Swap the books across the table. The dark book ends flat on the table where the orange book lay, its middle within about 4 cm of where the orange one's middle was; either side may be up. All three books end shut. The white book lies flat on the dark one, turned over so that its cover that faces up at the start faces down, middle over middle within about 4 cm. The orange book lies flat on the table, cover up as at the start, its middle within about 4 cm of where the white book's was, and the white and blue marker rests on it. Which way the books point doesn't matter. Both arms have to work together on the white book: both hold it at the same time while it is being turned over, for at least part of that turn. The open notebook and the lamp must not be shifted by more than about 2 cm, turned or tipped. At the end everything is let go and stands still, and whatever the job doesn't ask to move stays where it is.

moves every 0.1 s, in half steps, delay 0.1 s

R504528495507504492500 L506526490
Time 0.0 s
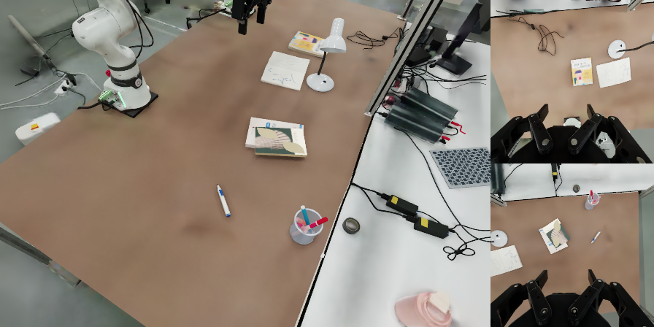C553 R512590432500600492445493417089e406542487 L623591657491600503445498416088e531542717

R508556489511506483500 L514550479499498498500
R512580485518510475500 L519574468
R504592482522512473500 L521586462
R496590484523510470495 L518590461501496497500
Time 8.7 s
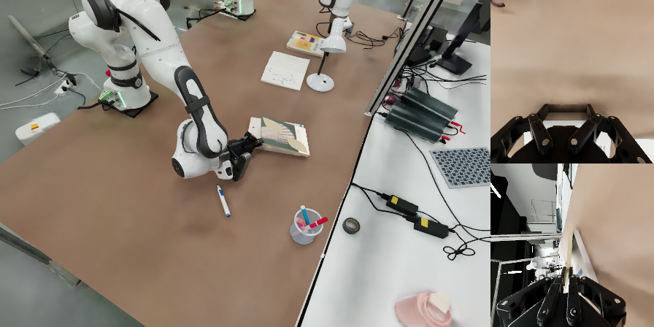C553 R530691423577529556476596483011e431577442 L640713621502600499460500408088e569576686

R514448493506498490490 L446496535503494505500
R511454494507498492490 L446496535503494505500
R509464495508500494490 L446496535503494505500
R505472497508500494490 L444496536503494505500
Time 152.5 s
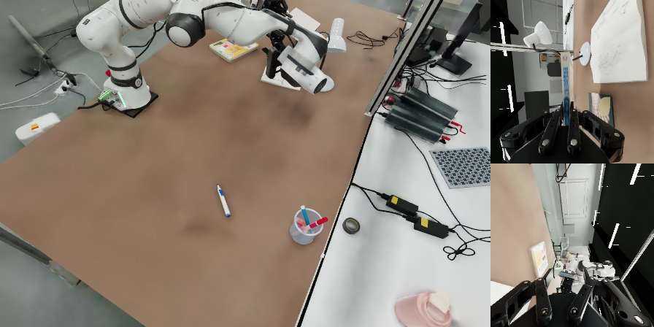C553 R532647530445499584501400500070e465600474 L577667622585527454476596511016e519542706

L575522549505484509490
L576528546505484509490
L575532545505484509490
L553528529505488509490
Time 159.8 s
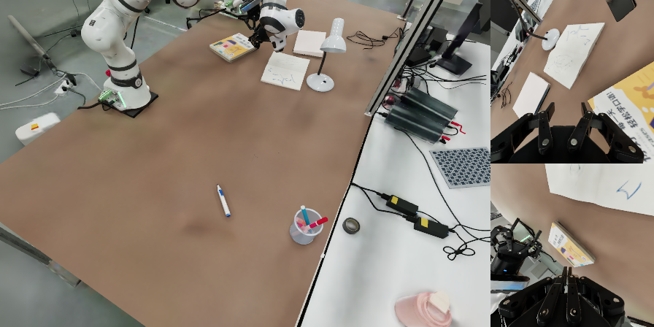C553 R520677583450563560482560422008e458579498 L540688623553580473416547475065e516541708

R512532532513468469493 L389502526486480521508
R515530533513468469500 L391504529486478521505
R517530534513468469500 L393506533488478520508
R520530535514468470500 L394508535488478520505
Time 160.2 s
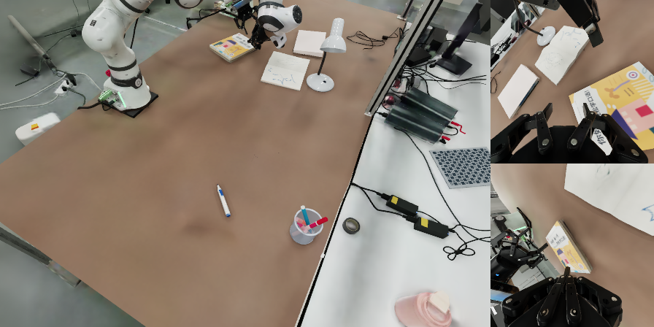C553 R520682587451568555506565424001e459580500 L525688624547583471414536464073e513541709

R519532533514468470500 L396510538489478522508
R521534532514466470500 L396510543489478522505
R522536529514466470500 L398514546490478521508
R521536527512466471500 L400516547490478521505
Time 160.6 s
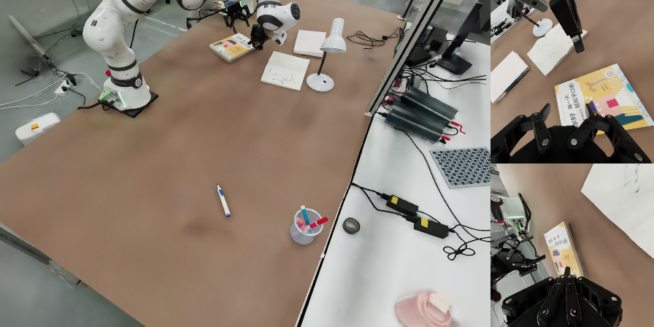C553 R520687590453573550530567432000e460582503 L510690626541586470415524453081e511541710

R520540526512468476500 L401520549490478521507
R518544522511472478500 L402524551493478522500
R518534518509482486500 L429522546497482515500
R516522514505490493500 L435526545498484514500
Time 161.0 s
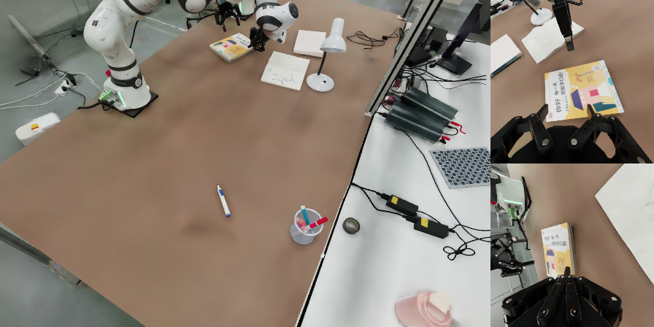C553 R521693593455576546550565442000e461586505 L497691629536587468418513444088e508541710

R516508510 L441532542498484514500
R515500508 L442536544501484515500
R514498509 L452532538504488512500
R511498508 L461534534503492510500
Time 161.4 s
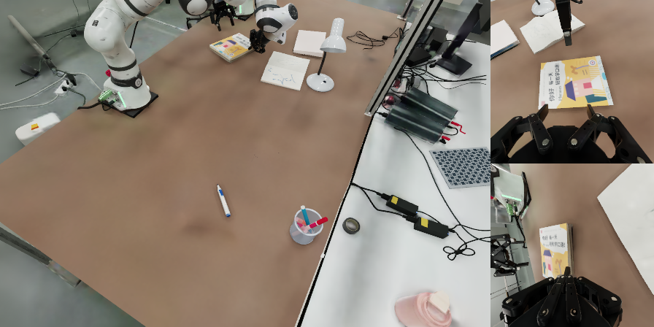C553 R522695593455577546553564445000e462587506 L489693632533588467422506438088e507541709

R508500507 L465534527502492508500
R505502504 L467534524502494508500
L468534521504496507500
L469532518503496505500
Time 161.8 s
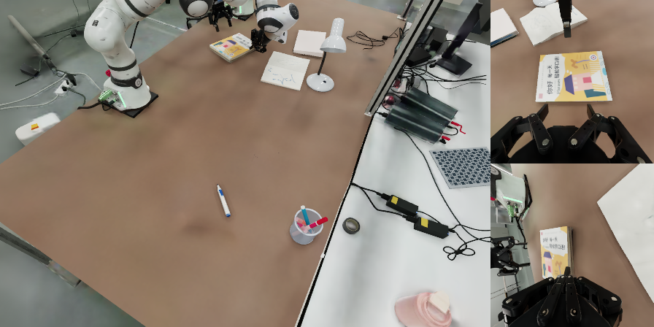C553 R523695594456577546554564445000e463589506 L486696635531589468424503435088e507542707

R497496499 L468532517503496505500
R496494497 L468530517501498506500
R496494497 L470530516
R496496497 L474524516
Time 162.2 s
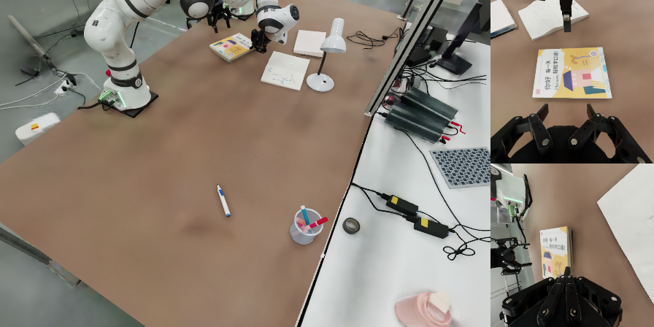C553 R523695594455576547553565446000e463590506 L484698636530590468426501433088e507543704

R496498497 L478520514
L481516512
L483514511
L483512511
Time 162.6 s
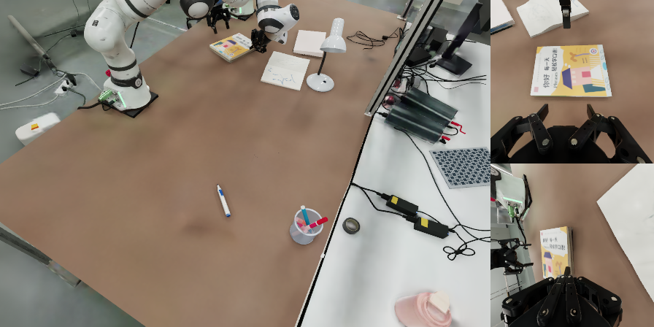C553 R523695594455576546553565445000e463590506 L483699636529590468426500433088e507543702

L486512512
L486512512
L490510507
L495506503
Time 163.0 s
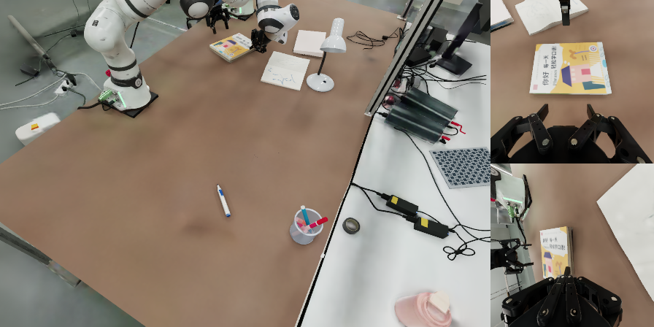C553 R523695594455576546553565445000e463590506 L482700637529591469426500433088e507544701

hold
hold
L504496498
L504496498
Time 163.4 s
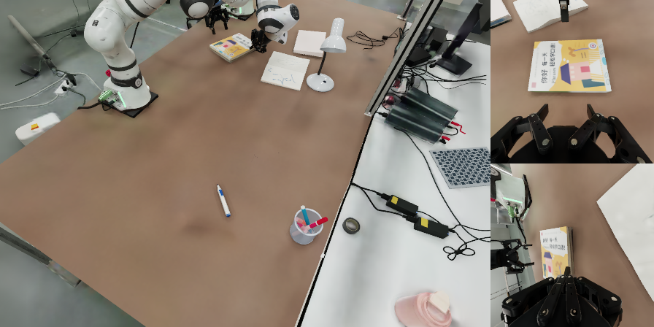C553 R523695594455576546553565445000e463589506 L481701638528591469426500433088e507544700

L504496500
L504496500
L504496500
L504496500
L504496500
L504496500
L504496500
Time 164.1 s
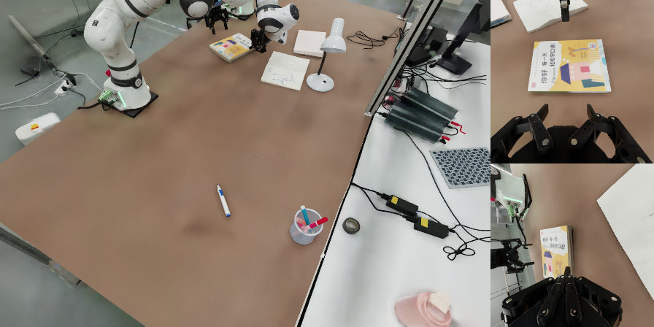C553 R523695594455576546553564445000e463589506 L481701638528591469426500433088e507544700

L504496500
L504496500
R500522500 L504512495
R498544496 L503526494
R497562495502502499500 L502538490
R500576496 L498550492
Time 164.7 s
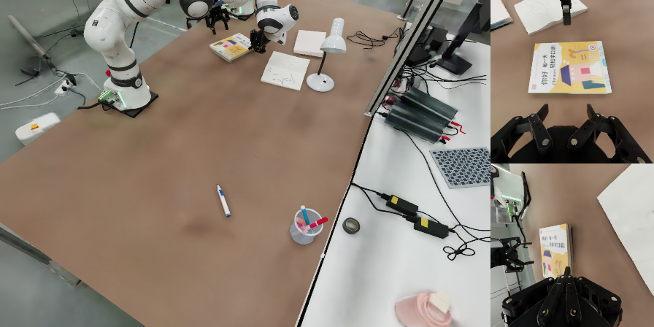C553 R522696593454576546552564444000e463589505 L482701637529590467425500434088e507544699

R504566500 L495548494
R507558505 L493550495506498503500
R509552509504500495500 L492550493506498503500
R506542515503498494500 L494546492
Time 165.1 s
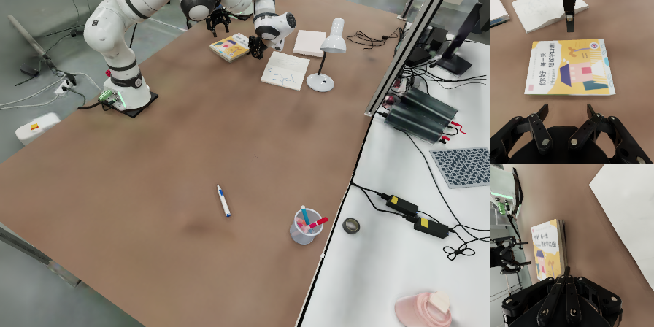C553 R520703592454576546550565443000e464591505 L483705636529590467425500434088e507546694

R501534520503498494500 L495544494
R497526524503498494500 L496538493
R496522527503496494500 L498532492
R494518528504498495500 L502526490
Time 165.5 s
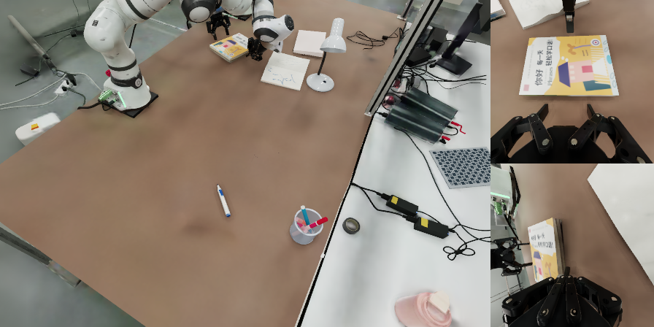C553 R519706593455576546550564442000e464592505 L483709635529590468425500433088e508548690

R499514523504498495500 L501522493
R502512517504498495500 L503520492
R505512513504498495500 L504518491
R506512512 L503518492
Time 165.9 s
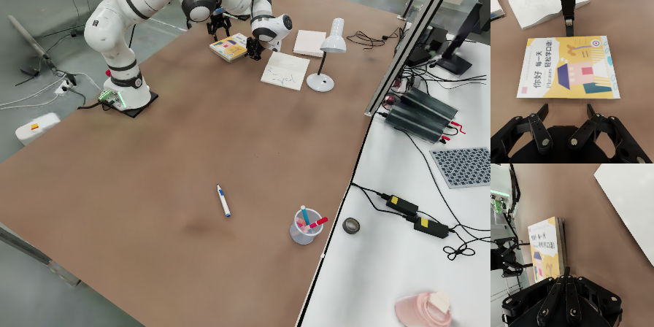C553 R518707595455576546551564443000e464592506 L484709634529590468426500433088e508549689

R508512512 L502520495
R508512512 L498520496
R506512511 L496520500
R505510509 L494520501
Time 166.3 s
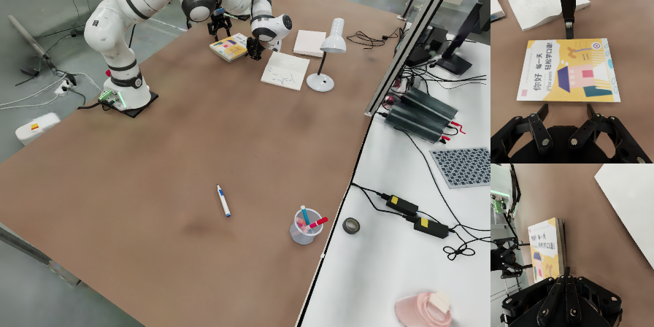C553 R518707596455577546552564443000e464593506 L485709633529590468426500433088e508549688

R504510507 L494520501
R505506504 L494520501
R504502503 L496516500
R505498502 L496510502
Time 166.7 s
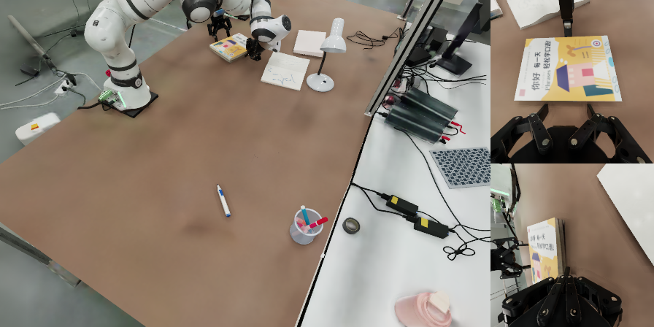C553 R518708596456577546553564445000e464593507 L485711633529591469426501433088e509550687

R505496502 L496502502
R505496502 L498496501
R505498502 L498494501
L500492500
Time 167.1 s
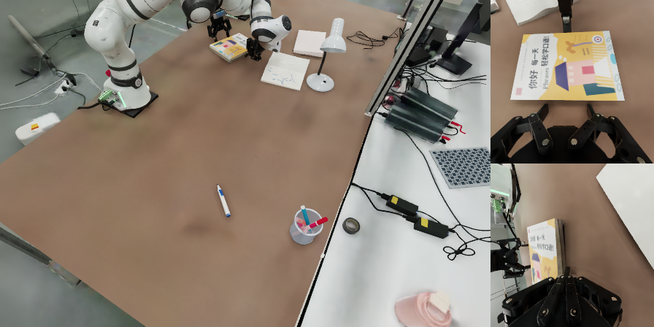C553 R518708596456577547553564445000e465593507 L484712633528591470426501433088e509551684

L500492500
L502492499
L502492499
R496498500 L502492499
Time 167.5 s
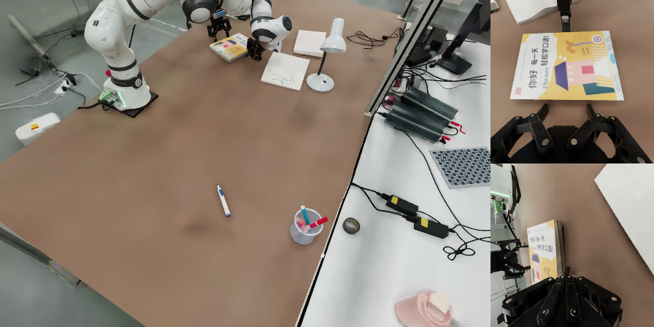C553 R519708597456577547553564444000e465594507 L484712633528591470426501433088e509551685

R497496499 L502492499
R497496499 L503494501
R498496496 L503494501
R498498496 L502496504
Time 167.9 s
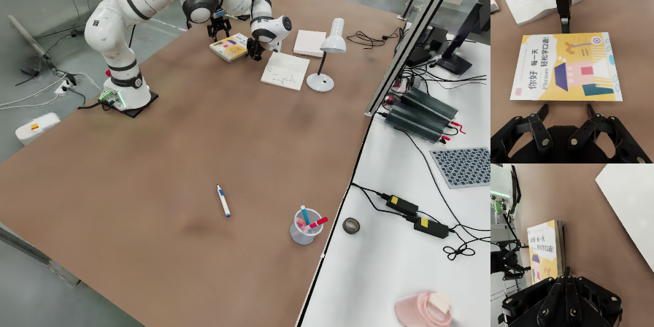C553 R519708597456577547553564444000e465594507 L484712632528591470426500433088e509551685

L503498505
L502500508
L501502506
L500500504
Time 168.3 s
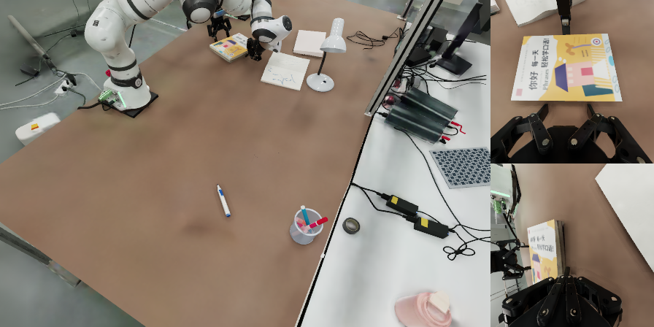C553 R519708597456576547553564445000e465594507 L484711632528591469426500433088e509551685

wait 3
R497498504 L502500499
R497498506 L506502499
R495498507 L509502495
R493498508 L511502494
R491498509 L512502492
R491498509 L512502492
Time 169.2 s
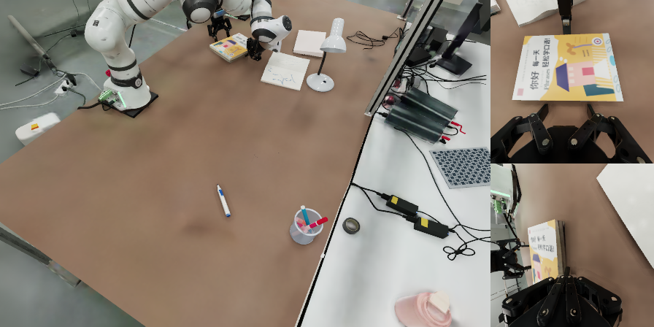C553 R518708597456576547553565445000e465594507 L485711633528591470426501433088e509550686

R491500509 L511502490
R491500509 L511502490
R491500509 L510502488
R491500509 L510502488
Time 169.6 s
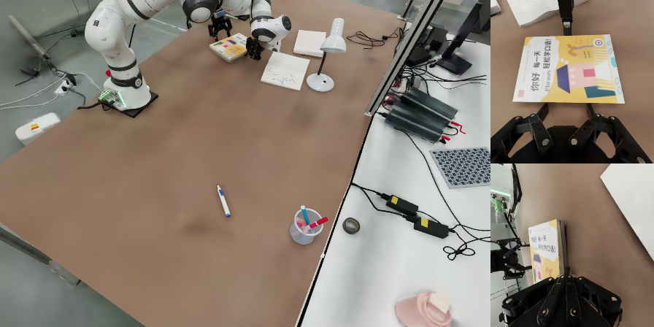C553 R518708598455576547553565445000e465594508 L486711632529591470426501433088e509550686

R491500509 L509502486
R489500510 L509502486
R489500510 L509502486
R489500510 L510502484
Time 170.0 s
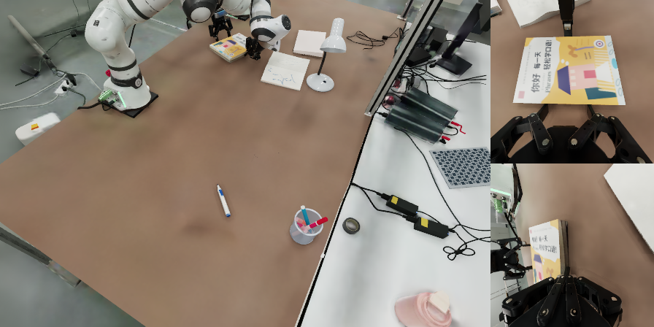C553 R517708599455576547553565445000e464594508 L486711632528591470426500432088e510550686

R489500510 L510502484
R489500510 L510502484
R489500510 L510502484
R489500510 L510502484
R489500510 L511502486
R489500510 L511502486
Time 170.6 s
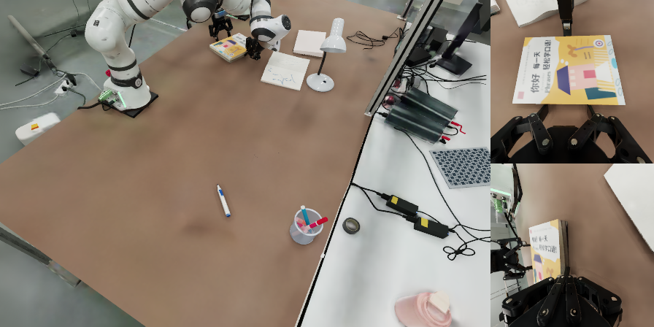C553 R517708599455576547553565445000e464594508 L486712632528591470426500433088e510550686

R488500508 L509502486
R488500508 L509502486
R488500508 L509502486
R488500508 L509502486
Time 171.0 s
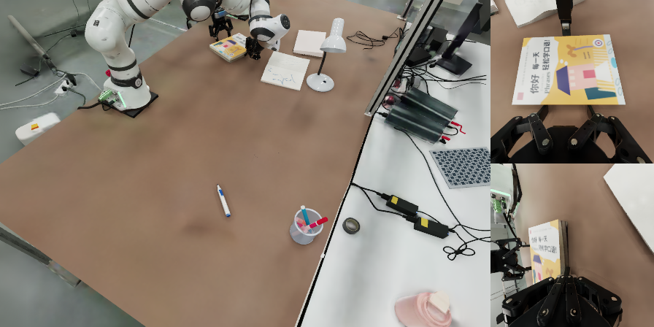C553 R517708599457577547554564445000e464593508 L486712632527591470425500434088e510550685

R488500508 L509502486
R488500508 L509502486
R488500508 L509502486
R488500508 L509502486
R487500509 L511502486
R487500509 L511502486
R486494512503502505500 L511502486
R482488514505502509500 L511500486
R481484515508502512500 L511500486
R480480517512502514500 L511500486
R480474517515502517500 L511500486
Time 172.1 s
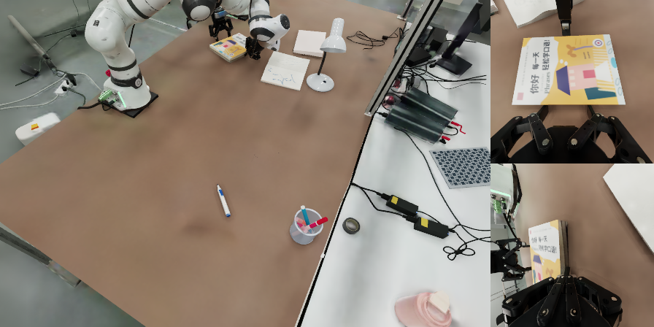C553 R517708599457577547553564444000e464593508 L486712632527591470425500434088e510550685

R478470518517500520500 L511500486
R478466518521498523500 L511500486
R477464521524496524500 L511500486
R480462522526494525500 L512500485
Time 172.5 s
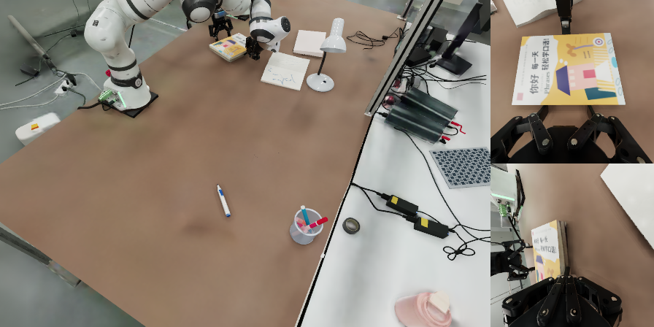C553 R517707599455574551549568445000e465593506 L486712632527592470425500434088e510550685

R481462524526494525500 L515502485
R482462525526494525500 L515502485
R482464525526494525500 L515502485
R482464525527494522500 L515500485
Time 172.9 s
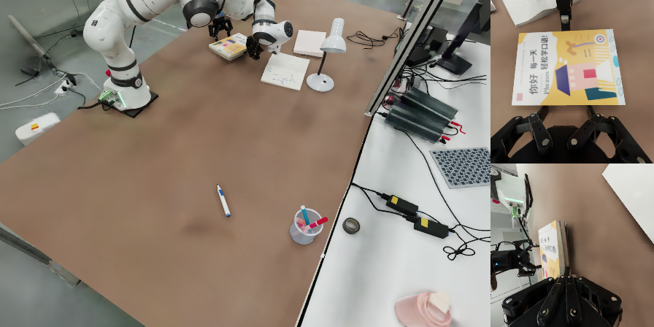C553 R516705599451567555544574449000e466596504 L486712632526592470425500434088e510551685

R482464525526494520500 L515500485
R482464525524494521500 L517500485
R482464525524494519500 L517500485
R482464525524494519514 L517498485
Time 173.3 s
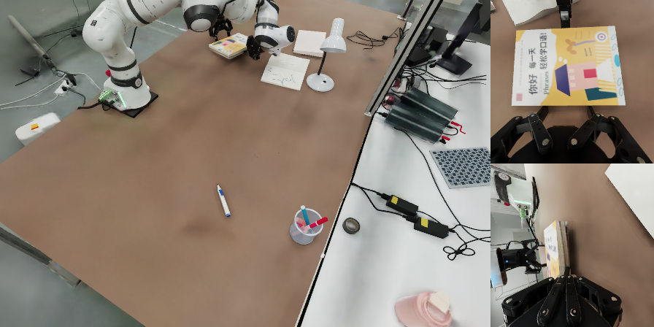C553 R516703599447561559540579454000e467599502 L485712632526592470425500434088e510551685

R483466524524494519505 L517498485497498495500
R483466524524496521508 L517498485497498495500
R479466529526496520500 L519496484497498495500
R482470527525496518506 L519496484497498495500
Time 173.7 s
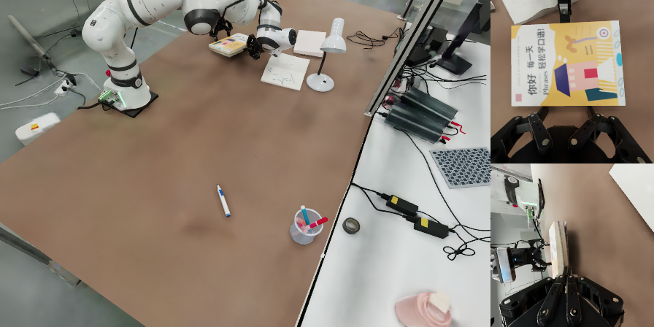C553 R516700599444556561537583457007e467601501 L485712632526592470425500434088e510551685

R481470528525494518500 L519496484497498495500
R481470528525494518506 L519494484497498495500
R481470528525494518500 L519494484497498495500
R481472528525496518507 L519494484497498495500
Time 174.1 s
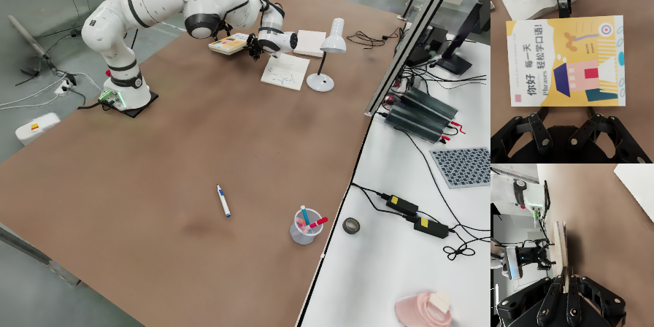C553 R515698600442550564533587462013e468603500 L485712632526592470424500434088e510551685

R481472528524496519500 L520492483497496495500
R482472527524496519505 L520492483496496493500
R482472527524496519500 L520490483496496493500
R483474524523496518500 L520490483496496493500
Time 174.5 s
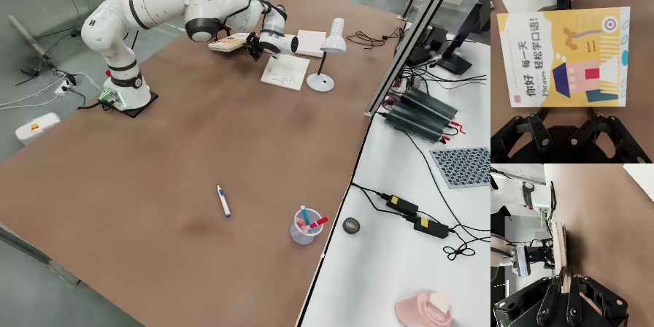C553 R514695601439543567528590467019e469606499 L485712632525592470424500435088e510551685

R485476523523496518500 L519490481496496493500
R484478522522496516500 L521488480495496494500
R484476522524496517500 L521488480495496494500
R484476522524496517500 L521486480495496494500
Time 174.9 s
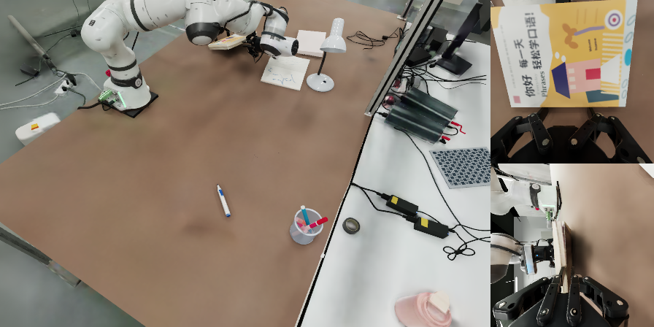C553 R513693602437537569523593472019e469608499 L485712632525592471424500435088e510551685

R484476522524496517500 L521486480495496494500
R486478521522496516500 L521484480495496494500
R485480519522498516500 L520482478495496494500
R485480519522498516500 L520482478495496494500
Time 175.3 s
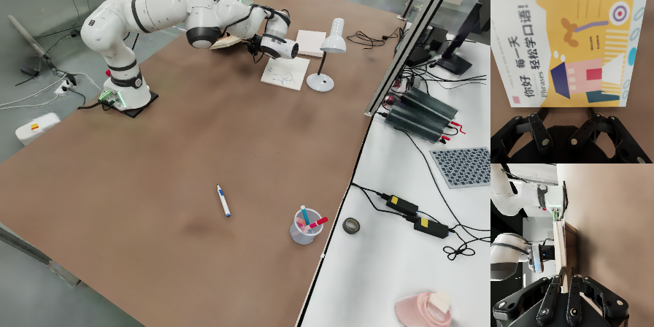C553 R512690603435529570518596478019e470611498 L485712633525592471424500435088e510551685

R487482518521498514500 L520480478495496494500
R486484516521496514500 L520480478495498494500
R485486515521496514500 L519478476495498494500
R485488515521496514500 L518478477495498494500
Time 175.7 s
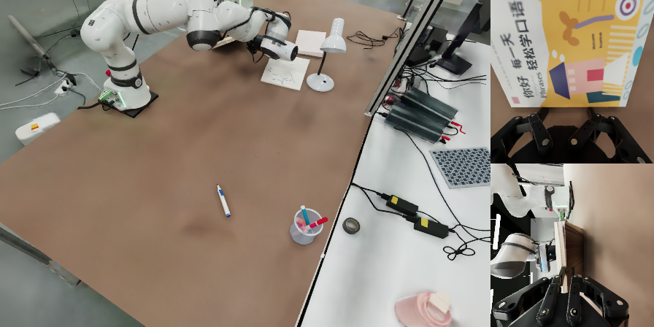C553 R511686605434521572513598483019e470613498 L485713633525592471425500434088e510551685

R486490512519496515500 L518478477495498494500
R486492512519498515500 L518478477495498494500
R485492510518498513500 L516478478495498494500
R487494509518498513500 L515478477495498494500
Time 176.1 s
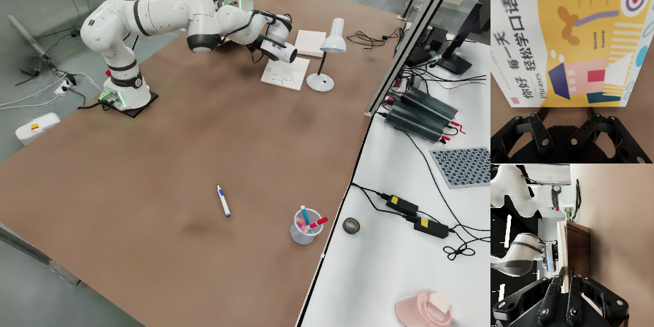C553 R510683607433513573508599489019e470616498 L485713633525592471425500434088e510551685

R486496507518498513500 L515478477495498494500
R486498507518496513500 L513478477495498494500
R488500506518496513500 L513478477493498495500
R488506504514498511500 L511478478493498495500
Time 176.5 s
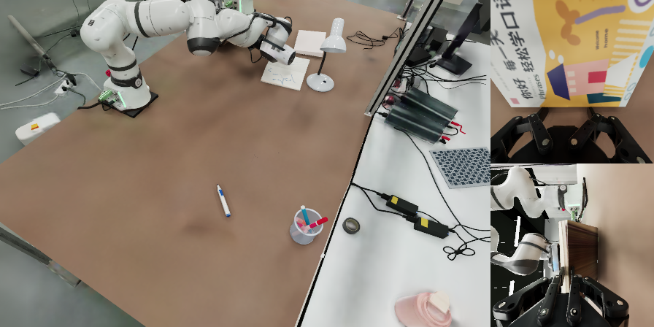C553 R509680608433505574503600495019e470618498 L486713633526592471425500434088e511551685

R492512502511498508500 L510478481493498495500
R495510498507498505500 L509478482493498495500
R495508498506498503500 L509478482493498495500
R495504496506498503500 L509478482493498495500
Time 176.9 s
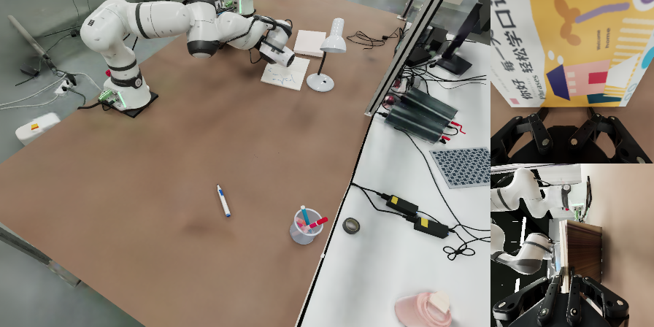C553 R508679609433501574500600499020e470620498 L486713633526592471425500434088e511551685

R497502495506498503500e500512509 L507478483493500495500
R496502493503498501511e499502507 L503478485494500497500
R497504490499496498511 L500478487494500497500
R497510490490496489520 L495480491
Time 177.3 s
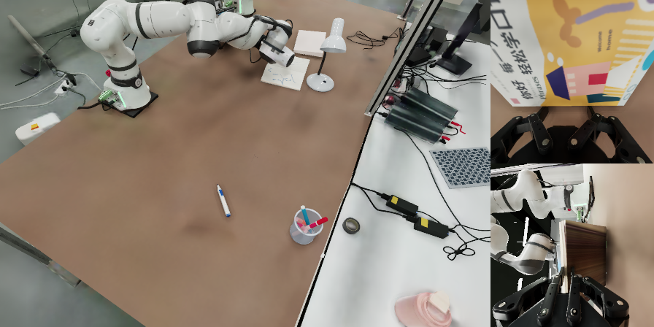C553 R508677610433499574498600500025e470620498 L488712631527591470426501433088e511551685

R499508489484496481509 L492488502
R499514489472498472516 L491494509
R497518486464498465507 L486506521
R496522479458496459515 L484516531507502501500
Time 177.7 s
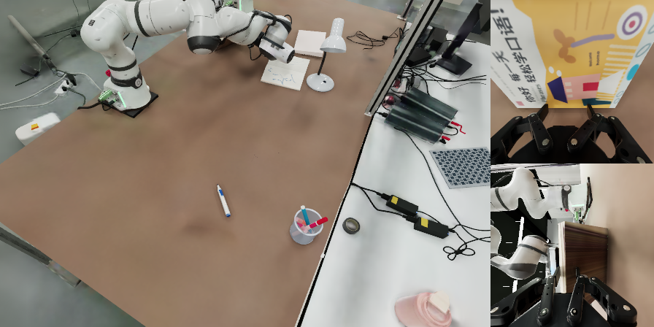C553 R508677612433506574503600495043e470615499 L489708626529589466426499433088e510549688

R494526471455494456508 L484522535508500503500
R497530468453494457505 L487520531508500503500
R498534465453494457500 L489518522505500502500
R498534465457496464491 L490514512
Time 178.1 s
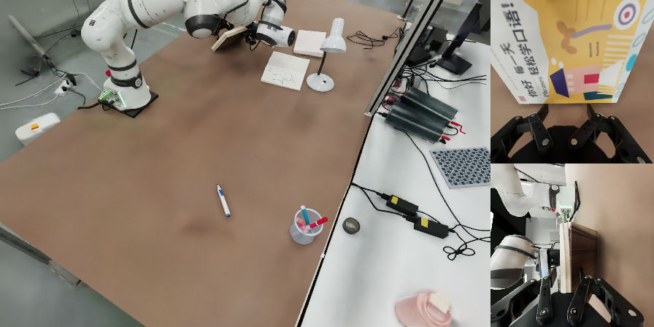C553 R508679613437531571522595478053e467601500 L488708629529590467425500434088e510549688

R500532464459496469494 L493510504
R501528463467496476479 L489506506
R504526464473496482484 L484500508
R508522462480496488469 L480488510
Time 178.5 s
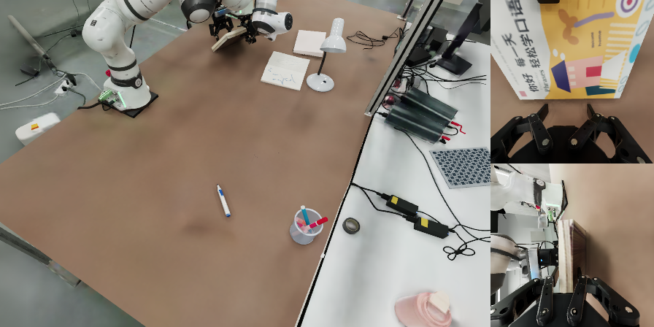C553 R508682612443551565535586464039e464591503 L487710632529591469425501434088e510549687

R508516467486498494481 L478476514
R516504469490498494469 L484460513
R519494472491500496471 L490446512
R522488473493498495472 L499436507
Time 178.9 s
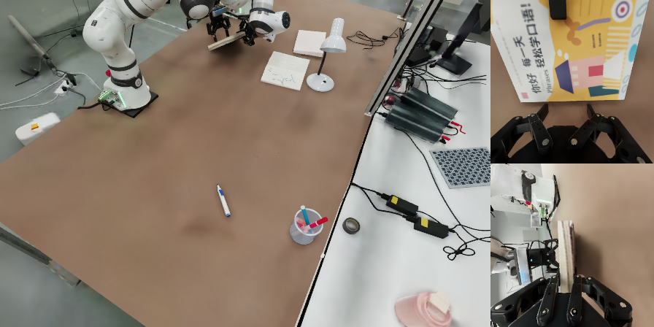C553 R506687611444555561538583460028e463589504 L483709634528592471426501433088e509549688

R522488473493498495472 L506442503495502498500
R522490473493498495490 L508444503493502499500
R522490473493498495490 L508450503495502498500
R522490473493498495490 L508456503495502498500
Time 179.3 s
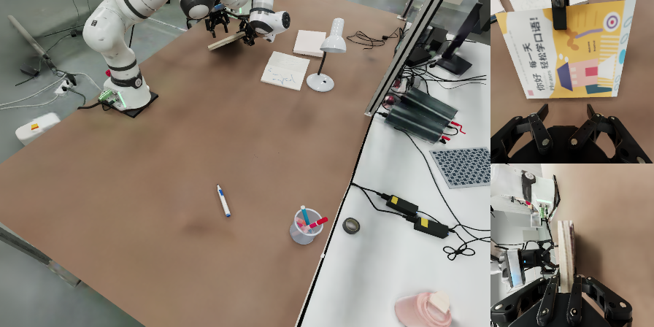C553 R506687610444556561538583460028e463589504 L481704635528592471426502433088e508546695

R522490473494500497490 L506458503495502498500
R518490477 L505460502495502498500
R511492486 L505460502495504498500
R502494495 L507460501495504498500
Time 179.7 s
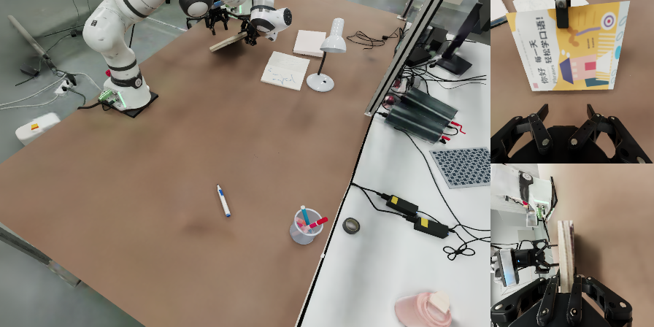C553 R509686607446560559541580457028e462587504 L481701636528592472426502432088e507544699

R496496502 L508466498493504499500
R495496507 L508470498493502499500
R494496510 L508476498
R497496511 L508480498
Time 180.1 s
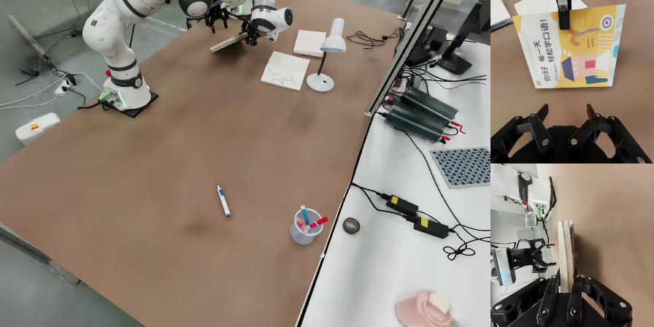C553 R509686606445560559541580456028e462587504 L481699636528591471426502433088e507543703

R498498510 L508482498
R501498511 L507482496
R501498511 L507482496
R503498510 L507484496
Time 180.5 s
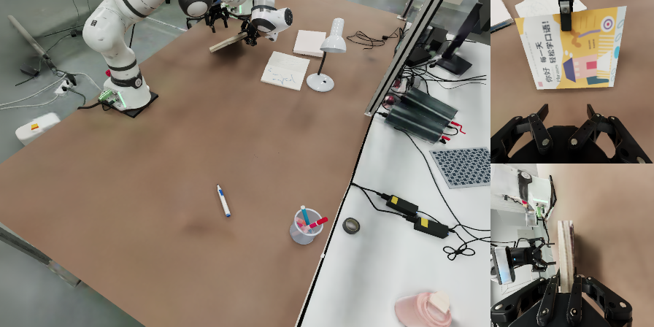C553 R509685606445559559540580456028e462587504 L481698636528591470426501433088e507543704

R502500508 L505490497
R501500506 L503496501
hold
L498506501
